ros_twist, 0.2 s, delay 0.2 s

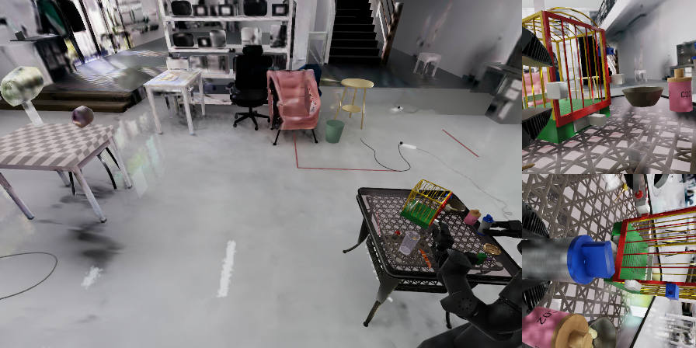R 331 -203 58, 63 63 -45, 70 -72 -2, 41. L 388 68 95, 75 -65 -10, -2 13 -99, 45. Camera -163 1197 1055, 77 -23 -59, -29 -96 0

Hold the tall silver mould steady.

right_twist: {linear: {x: 0.019, y: 0.098, z: 0.030}, angular: {x: -0.38, y: 0.50, z: 0.13}}
right_gripper: {position: 0.000}
left_twist: {linear: {x: -0.015, y: -0.006, z: 0.062}, angular: {x: 0.62, y: 0.04, z: -0.35}}
left_gripper: {position: 0.039}
